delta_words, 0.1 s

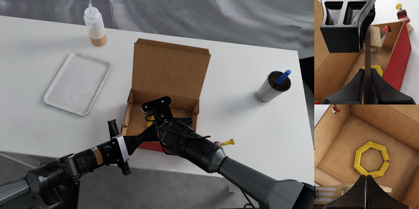R 41 693 244, -12 89 43, 94 -4 35, 0. L -20 703 204, 80 37 48, 29 46 -84, 7. Camera 851, 4 91 41, 100 -5 0

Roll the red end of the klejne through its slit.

R right 1 up 25 away 10 tipaway 0 L left 2 up 4 away 7 tipnear 1 ccw 2 tipright 2 close 7
